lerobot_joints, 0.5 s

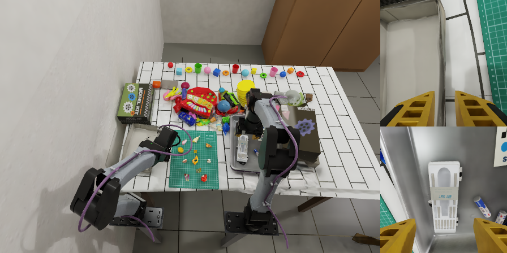R joints 1 110 89 -70 0 8, 356 -221 92, -1 0 -100, -12 -99 0, 56. L joints -26 72 38 -33 -24 -12, 268 174 77, 52 21 -83, -7 -96 -28, 17. Camera -177 14 946, 55 2 -83, 6 -100 1
{"right_j1.pos": 1.3, "right_j2.pos": 110.3, "right_j3.pos": 88.8, "right_j4.pos": -69.5, "right_j5.pos": -0.2, "right_j6.pos": 7.9, "right_grip.pos": 60, "left_j1.pos": -26.1, "left_j2.pos": 71.5, "left_j3.pos": 38.2, "left_j4.pos": -32.6, "left_j5.pos": -24.4, "left_j6.pos": -12.2, "left_grip.pos": 18}

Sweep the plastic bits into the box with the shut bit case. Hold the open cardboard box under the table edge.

{"right_j1.pos": 1.0, "right_j2.pos": 112.7, "right_j3.pos": 80.8, "right_j4.pos": -58.9, "right_j5.pos": -0.5, "right_j6.pos": 7.1, "right_grip.pos": 59, "left_j1.pos": -23.2, "left_j2.pos": 74.9, "left_j3.pos": 30.4, "left_j4.pos": -19.1, "left_j5.pos": -23.8, "left_j6.pos": -6.7, "left_grip.pos": 18}
